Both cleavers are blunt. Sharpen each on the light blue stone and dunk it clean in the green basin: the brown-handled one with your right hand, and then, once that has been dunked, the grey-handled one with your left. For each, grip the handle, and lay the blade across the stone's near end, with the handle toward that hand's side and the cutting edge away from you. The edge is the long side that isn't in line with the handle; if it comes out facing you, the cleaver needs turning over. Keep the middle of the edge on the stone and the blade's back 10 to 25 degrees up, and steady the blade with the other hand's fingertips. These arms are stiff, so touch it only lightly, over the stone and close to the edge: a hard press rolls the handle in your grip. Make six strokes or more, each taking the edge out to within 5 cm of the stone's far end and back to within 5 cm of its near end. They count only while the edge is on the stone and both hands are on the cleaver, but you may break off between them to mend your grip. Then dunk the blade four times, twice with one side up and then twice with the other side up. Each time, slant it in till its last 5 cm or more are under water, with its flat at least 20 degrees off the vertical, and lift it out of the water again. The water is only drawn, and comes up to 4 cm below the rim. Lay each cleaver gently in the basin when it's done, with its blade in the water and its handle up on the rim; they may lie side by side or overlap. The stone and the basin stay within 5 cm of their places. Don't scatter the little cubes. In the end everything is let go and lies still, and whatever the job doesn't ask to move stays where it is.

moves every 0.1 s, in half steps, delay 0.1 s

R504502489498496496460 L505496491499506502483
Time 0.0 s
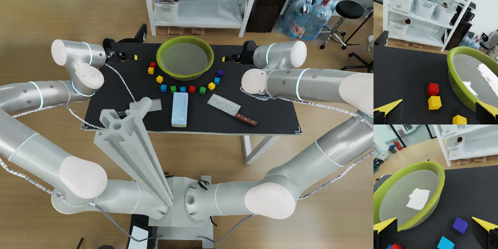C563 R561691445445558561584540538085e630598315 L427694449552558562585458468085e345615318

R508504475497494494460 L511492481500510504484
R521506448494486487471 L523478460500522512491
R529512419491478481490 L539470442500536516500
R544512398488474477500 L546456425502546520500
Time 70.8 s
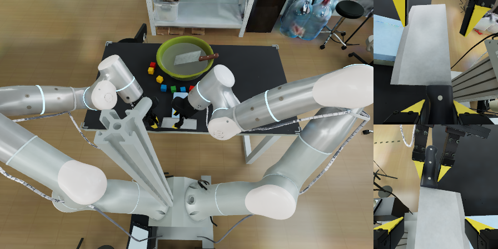C563 R488715362442581492501510599069e609594324 L465722359547582469496467406032e349608315

L499504497
hold
hold
hold
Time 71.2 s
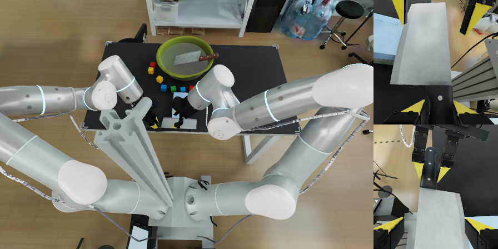C563 R488715362442581492501510599069e609594324 L465722359547582468496466406032e349609315

hold
R501508498500498500500
R501516498503496499500
R502530497505494499500 L500500500499498502490
R505540491505492499500
R507540492502494497500
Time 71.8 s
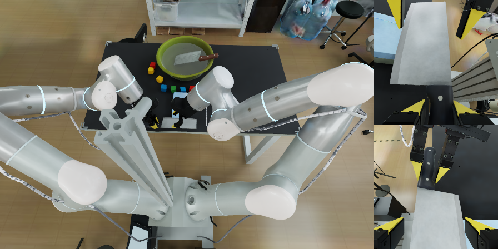C563 R487717362442581494498506600069e606594325 L465723359547582468497466406032e349609315

R507530500 L502498501
R503516506
R501508510
R502506513
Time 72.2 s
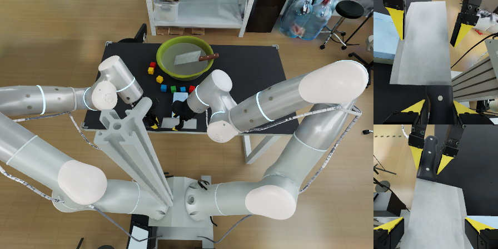C563 R488722362443582493496506600069e603595328 L465723359547582468497466406032e349609316

R501504510
R501502505
hold
hold
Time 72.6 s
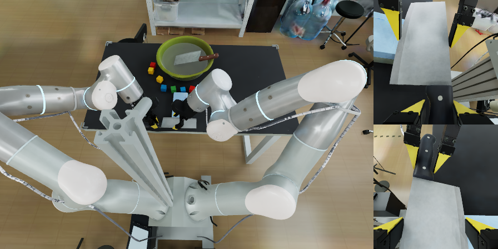C563 R488723364443582493496506600070e603596329 L465723359547583469497466406032e349609316

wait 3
R500502512 L503498511
R499502522 L505498524501500503490
R500500544 L505498542
R500498556 L505496554
R499496564 L503498562
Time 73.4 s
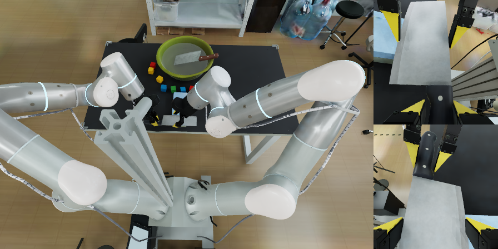C563 R488723369444582492495506600070e605598331 L465722364546583468498466406032e351609318

R499498564 L505500563
R499498564 L505500563
R499498564 L505500563
R499496564 L505498563
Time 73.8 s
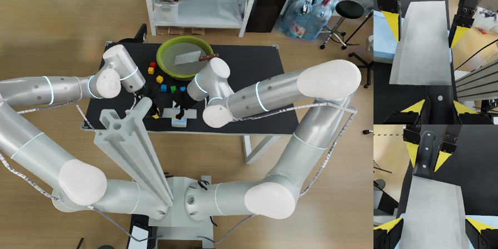C563 R488723380444582492495506600070e607602334 L466722375545583469498466406032e353612324

R499496564 L505498563
R499498564 L505498563
R501498566 L505500563
R501498554 L502500552
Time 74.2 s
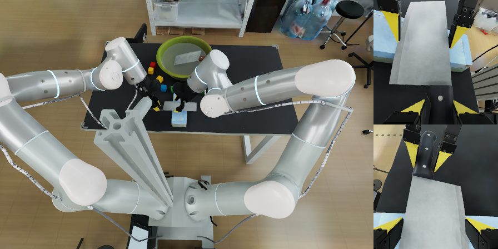C563 R488723390444582492495506600070e608606338 L466722385545583469498466406032e355615329

R502496543 L502500540
R503496511500500500500 L497500510499500502490
R502496489 L496500486
R502498462 L495500460
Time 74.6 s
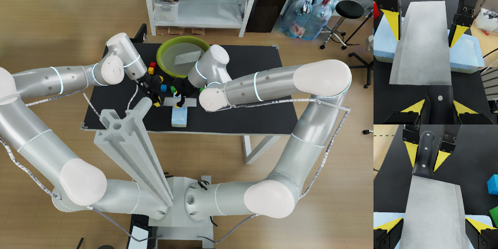C563 R489723397444582492496506600070e609608340 L466722392545583469498466406032e357616332

R501498447 L495500446
R501498438 L495500437
R501498438 L495500437
R501498438 L495500437
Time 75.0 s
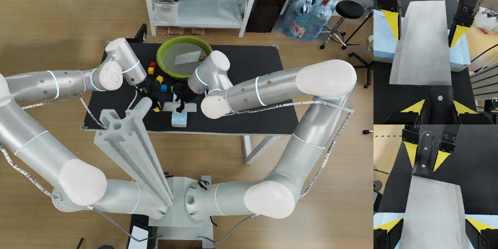C563 R489723387443582492496507600070e609605337 L466722382545584469498466406032e355614328

R501498438 L494500436
R501498438 L494500436
R501498438 L495502437
R501498438 L495502437
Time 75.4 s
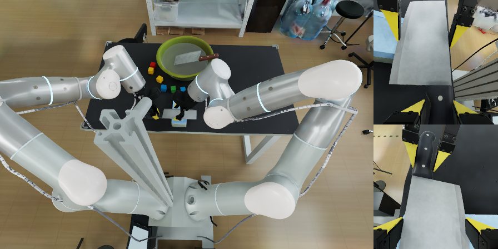C563 R488723377443582492496507600070e608602334 L465722373545584469498466406032e352611323

R500498437 L495502437
R497498450 L496500447
R498498460 L498500460
R500498479 L499500478
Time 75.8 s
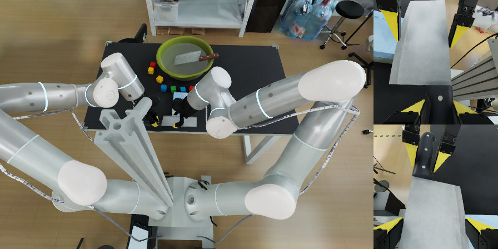C563 R488723366443582492496507600070e605597330 L465722361545584468498466406032e350609317

R502498492 L499500490
hold
hold
hold
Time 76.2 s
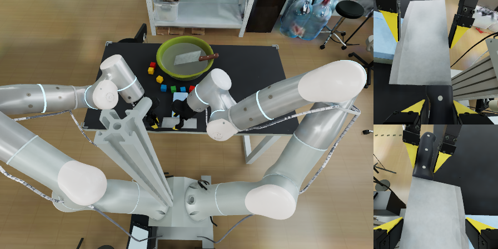C563 R488723364444582492495506600070e604596329 L465722359545584468497466406032e350608316

hold
R499498513 L500500512
R497500524 L502498524
R498498543 L502498543501500503490
R500498556501502503500 L504500556
R499498564 L506498564
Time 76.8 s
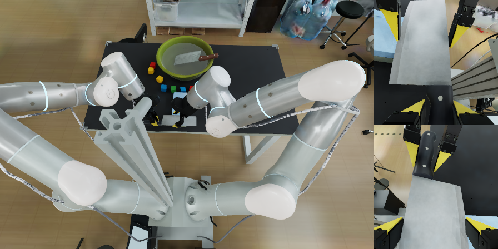C563 R488723369444583492495506600070e605598331 L465722364544584468498465406032e351609318

R499498564 L505500563
R498498563 L505500563
R499498564 L505500563
R499498564 L505500563
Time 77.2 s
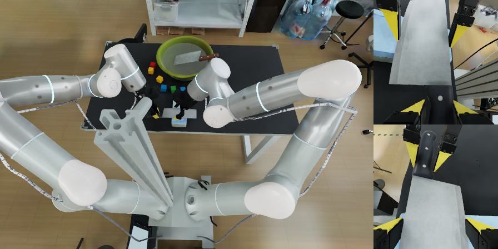C563 R488723380444582492495505600070e608602334 L466722375544584468498466406032e353612324

R499498564 L505500563
R499498564 L505500563
R499498564 L506500564
R499498553 L504500553
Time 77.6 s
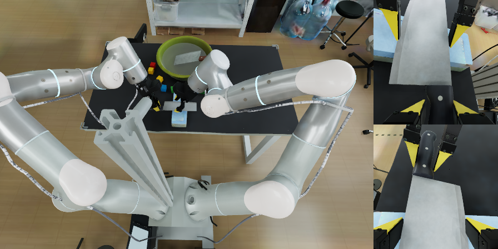C563 R489723391444582492495506600070e609607338 L466722386544584468498466406032e356615330

R501498542 L501500542499500502490
R500498512 L497500510
R502498489 L496500486
R500500461498498499500 L496502459
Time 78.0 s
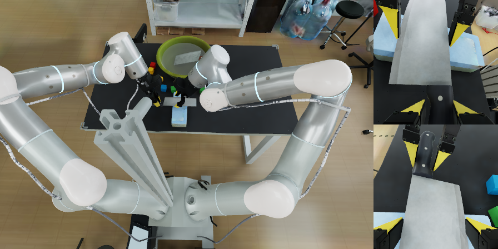C563 R489723397443582493496506600070e609609340 L466722392543584468498465406032e358616332

R499498446 L497500445
R499498439 L497500438
R500498437 L495500437498500499490
R500498437 L495500437
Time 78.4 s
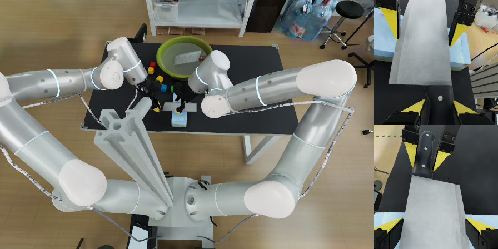C563 R489723387443582492496507600070e609606337 L466722382543584468498466406032e355613328

R500498437 L495500437
R501500438 L495500437
R500500437 L495500437
R500500437 L495500437
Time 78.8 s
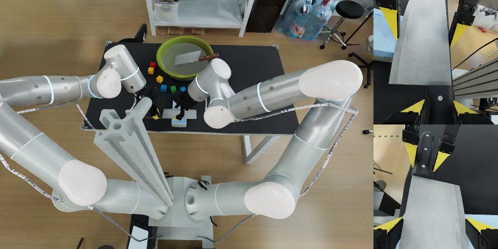C563 R488723377443582492496507600070e608602334 L465722372544584468498465406032e353611323

R500500437 L495500437
R500500449e476472477 L498500448
R498500460e478478482 L500500461
R496498491503500499500 L503500490
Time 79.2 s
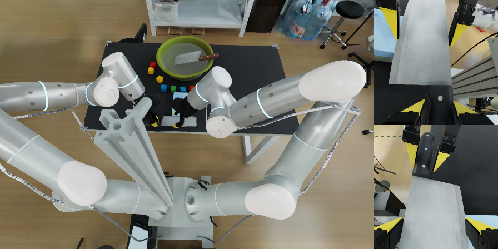C563 R488723366443582492495507600070e605597330 L465722361543584468498465406032e351609318

R496498514 L504498514
R500500539499502502500 L505498540
R500500556e522528522 L504498556
R500498563 L506498564
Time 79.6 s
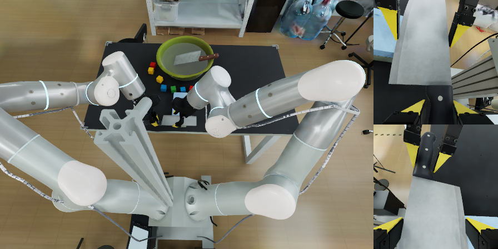C563 R488723369444582492494506600070e605598330 L465722364543584467498464407032e351609319

R499498564 L505500566
R498498563 L505500563
R498498563 L505500563
R498498563 L505498563
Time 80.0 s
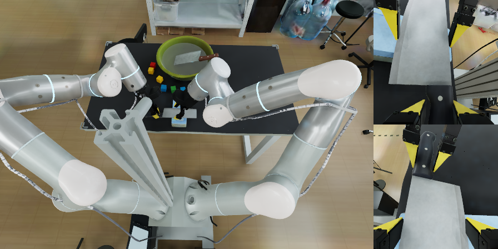C563 R488723380443582492495506600070e608603335 L466722375543584467498465407032e354612325

R499498564 L506498564
R499498564 L505498566
R499500564 L506500564
R499500553 L504500553
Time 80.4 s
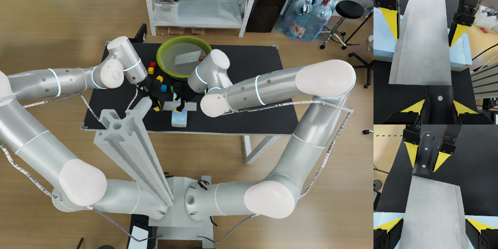C563 R489723391443582492495506600070e609607338 L466722386543584467498465407032e356615330

R502498540500502500500 L501500542
R501498510 L498500511498500499490
R500498488 L496500486
R500500461 L495500460
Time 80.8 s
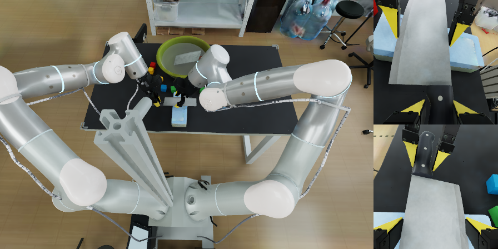C563 R489723397443582492496506600070e609608340 L466722392543584467498464407032e357616333

R499498446 L496500444
R501500438 L497500438
R500500437501496498500 L495500437
R500498437 L495500437
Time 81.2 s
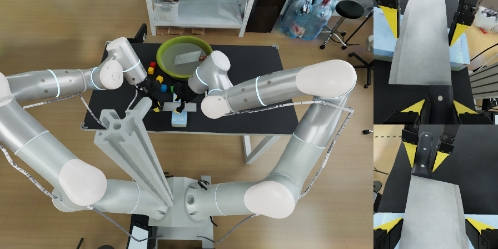C563 R489723387443582492496506600070e609605337 L466722382544584467498464407032e355614328

R500498437 L495500437
R501498438 L495500437
R500500437 L495500437
R500500437 L495500437497500501490
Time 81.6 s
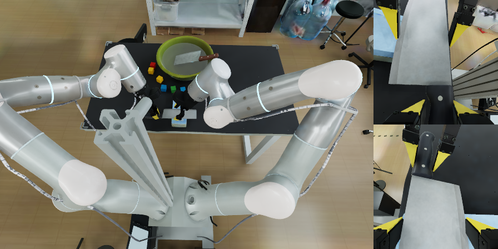C563 R488723378443582492496506600070e608602334 L465722372544584467498464407032e353611323

R500500437 L496500435
R500500449 L500500449
R498500460 L500500461
R499498478 L500500479
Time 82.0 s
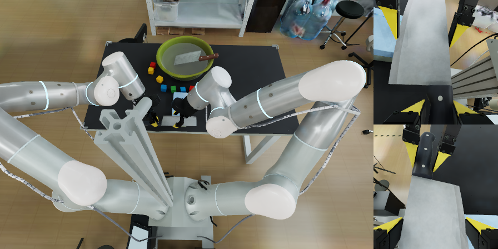C563 R488723366443582492495506600070e605597330 L465722361544583466498463407032e351609318

R499498490 L501500491
hold
hold
hold
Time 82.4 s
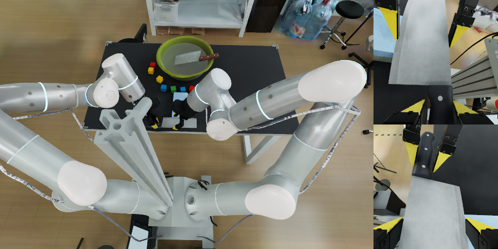C563 R488723364444582492495506600070e604596329 L465722359543583466498463407032e351608317

R500498512501502503500 L500498512
R497500524 L503498523502500501490
R500502544 L504498544
R500502556 L506498557502502504490
R500500563 L506498564
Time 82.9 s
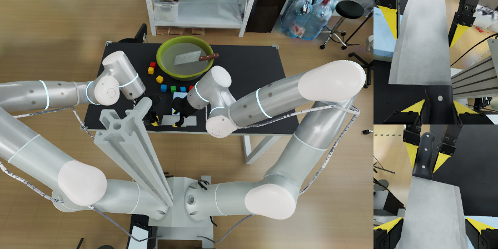C563 R488723368443582492495505600070e605597330 L465722362543584467499463407032e351609319

R499500564 L506498564
R498500563 L506500561
R498500563 L506500561
R499500564 L507500562
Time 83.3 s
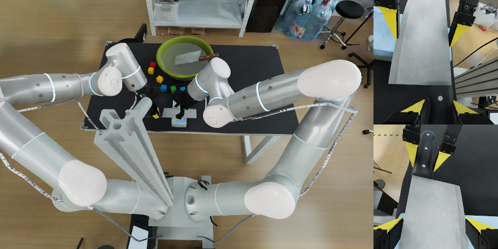C563 R488723379443582492495506600070e608602334 L465722374542585467499464407032e354611324

R499498564 L506500564
R499500564 L506500564
R499500564 L505500563
R499500553 L503500550
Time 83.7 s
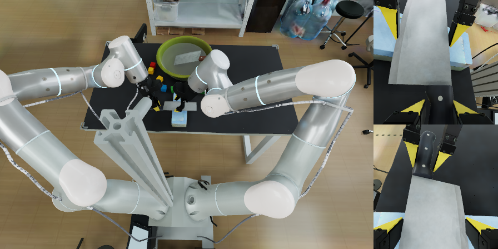C563 R489723391443582492495506600070e609607338 L466722386542585467499464407032e357615331

R502498540 L501500538
R501500510 L499502509
R503500488500500500500 L498502487500498500490
R502500462 L498502460
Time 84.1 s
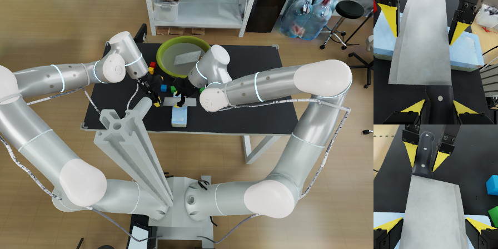C563 R489723397443582493496506600070e609609340 L466722392542585467499465406032e358616333

R499500446 L496500444
R497500438 L495500437
R498500436 L495500437
R500500437 L495500437
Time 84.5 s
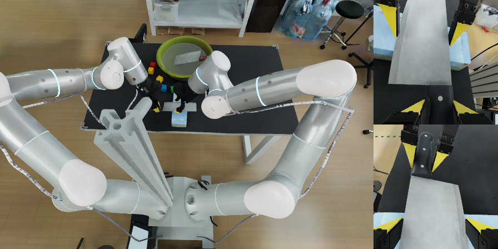C563 R489723388443582493496506600070e609606337 L466722382542585468500465406032e356613328

R500500437 L495500437
R500500437 L497500438
R501500436 L497500438
R501500436 L495500437
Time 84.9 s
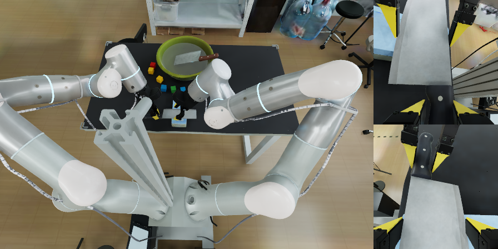C563 R488723376443582493496506600070e608601333 L465722371542585468499465406032e353611323

R500502437 L495500437
R500502449 L498500448
R498502460 L500500461
R499502490 L502500492
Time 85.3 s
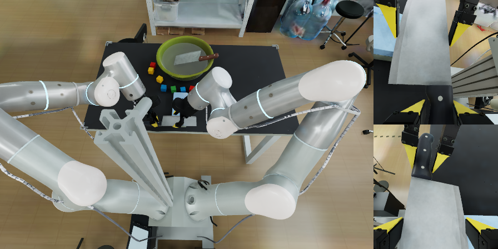C563 R488723366443582493496506600070e605597330 L465722360542585468499465407032e351608318

R499502513 L503498515
R500500539 L504498541
R498500555499502502500 L504498556
R499500562 L506500564
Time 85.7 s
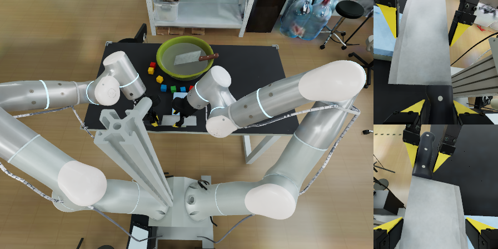C563 R488723369444582492494505600070e606598331 L465722363542585467500464407032e352609319

R500500563 L506500564
R500500563 L506498564
R498500563 L506498564
R498500563 L506498564
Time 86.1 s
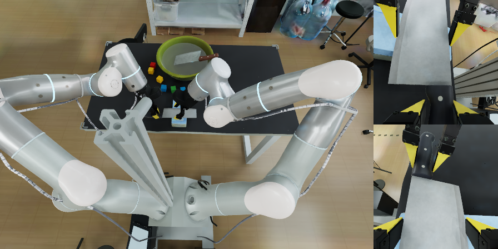C563 R488723380443582492495505600070e608603335 L465722375542585467500464407032e354612325

R498500563 L506498564
R499500564 L506498564498502499490
R499500564 L506498564
R501502554 L505500554
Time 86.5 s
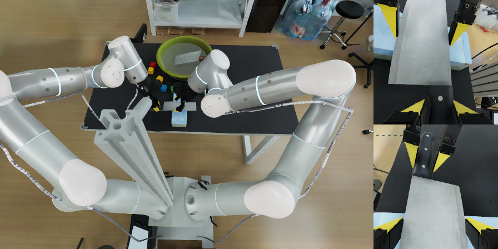C563 R488723391443582492494506600070e609607338 L466722386542584466499463407032e357615330

R502502540 L504500541
R501500510 L501500510
R503500488499500497500 L497500485
R500500461 L498500460499500502490
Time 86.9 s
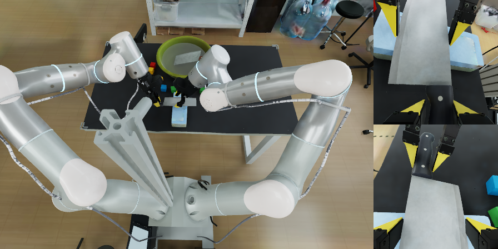C563 R489723397443582493496506600070e610609340 L466722392542584467499464407032e358616333

R499500446 L497500445
R501502438 L497500438
R501502436 L496500435
R501502436 L495500437
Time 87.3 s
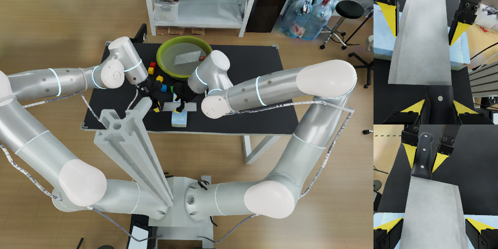C563 R489723388443582493496506600070e609606337 L466722382542585466499463407032e356614329

R501502438 L495500437
R501502438 L497500438
R501502438 L495500437
R500502437 L495500437
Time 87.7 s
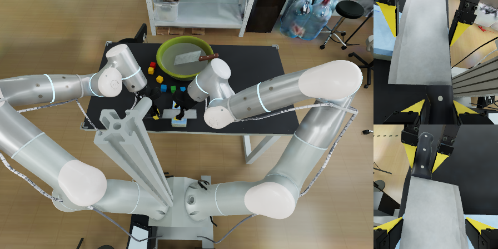C563 R488723378443582493496506600070e608602334 L465722372541585467499463407032e354611324

R500500437 L495498437
R500502449 L500498449
R498502460 L500500461
R500502479 L500500479
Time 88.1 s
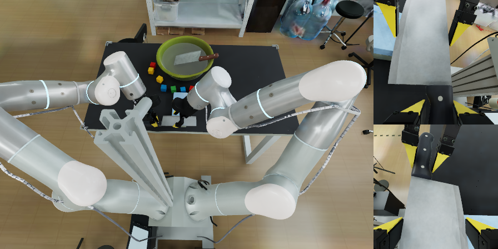C563 R488723366444582492496506600070e605597330 L465722361541585466499463407032e352608318

R501500491 L501500491
hold
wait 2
R500500512499502502500 L503498511
R499502522 L505498524
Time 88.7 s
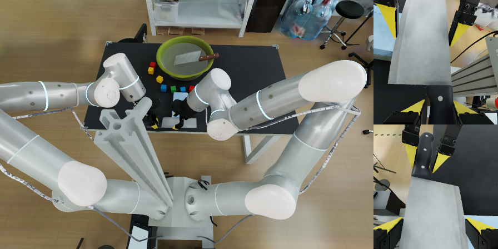C563 R488723364444582492495506600070e604596329 L465722359541585466499463407032e351608317

R500502544 L505498542
R500502556 L505498554501500503490
R499500562 L505498563
R498500563 L506498564
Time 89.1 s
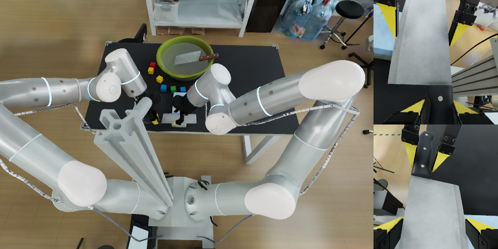C563 R488723372444582492495506600070e607600332 L465722366541585466500463407032e353610321

R498500563 L506500564
R498500563 L506500564
R498500563 L507500562
R499500562 L506500561
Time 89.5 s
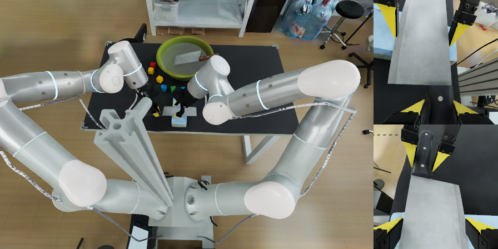C563 R488723382444582492495506600070e609604335 L466722376540585466500463407032e355612326

R499500562 L505500563
R498500563 L506500564
R499500553 L505500551
R502500540 L503500539
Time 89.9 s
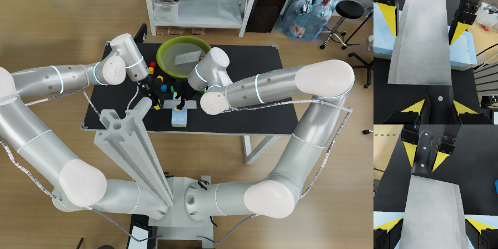C563 R489723394444582492495506600070e609608339 L466722389540585466500463407032e358615332

R501500510 L499500509
R500500488 L496500486
R497500461500498500500 L497502461
R499500446 L497500445
